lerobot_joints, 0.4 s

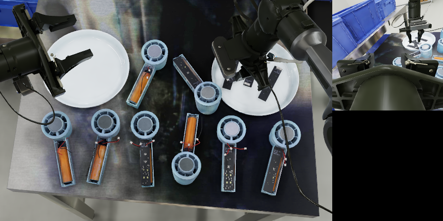R joints 17 113 -88 9 64 -96, 385 -150 55, 4 17 -98, -94 -33 -10, 35. L joints 11 84 -50 -86 64 -47, 349 166 231, 52 -80 -29, -85 -43 -31, 54. Camera -20 13 859, 35 -1 -94, 0 -100 1
{"right_j1.pos": 17.4, "right_j2.pos": 113.5, "right_j3.pos": -88.1, "right_j4.pos": 8.9, "right_j5.pos": 63.9, "right_j6.pos": -96.3, "right_grip.pos": 41, "left_j1.pos": 10.9, "left_j2.pos": 83.6, "left_j3.pos": -50.2, "left_j4.pos": -85.6, "left_j5.pos": 63.5, "left_j6.pos": -46.5, "left_grip.pos": 63}

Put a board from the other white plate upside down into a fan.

{"right_j1.pos": 17.0, "right_j2.pos": 114.2, "right_j3.pos": -87.6, "right_j4.pos": 11.2, "right_j5.pos": 64.4, "right_j6.pos": -96.6, "right_grip.pos": 42, "left_j1.pos": 10.9, "left_j2.pos": 83.6, "left_j3.pos": -50.2, "left_j4.pos": -85.6, "left_j5.pos": 63.5, "left_j6.pos": -46.5, "left_grip.pos": 63}
